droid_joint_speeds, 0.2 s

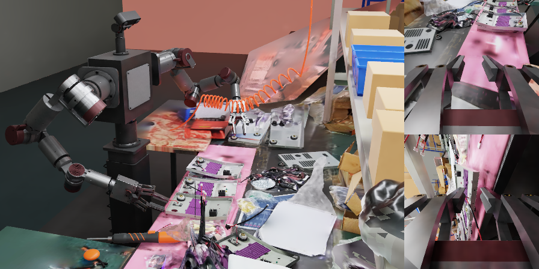R joints 46 -103 -66 -102 111 34 -24, 299 -356 37, 87 30 -39, -37 -13 -92, 31. L joints 80 58 -101 -98 -77 78 51, 401 368 95, 31 -73 -60, -92 -39 0, 36. Camera 937 -1679 855, -32 88 -34, 94 34 0

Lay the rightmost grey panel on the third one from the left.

[0.11, 0.05, -0.03, 0.05, -0.08, -0.07, 0.08, 0.63, 0.00, 0.00, 0.00, 0.00, 0.00, 0.00, 0.00, 0.54]
